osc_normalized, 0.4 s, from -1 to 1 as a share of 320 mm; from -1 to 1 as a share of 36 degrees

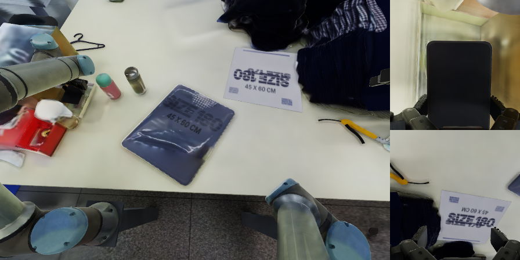R 377 -468 431, 48 0 -88, 1 100 1, 88. L 627 705 63, 0 30 -95, 0 95 30, 83. Camera 82 -6 751, 43 4 -90, 4 -100 -3

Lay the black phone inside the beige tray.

[0.000, 0.000, 0.000, 0.000, 0.000, 0.000, -1.00, -0.002, 0.003, -0.013, 0.004, -0.006, -0.001, 0.03]
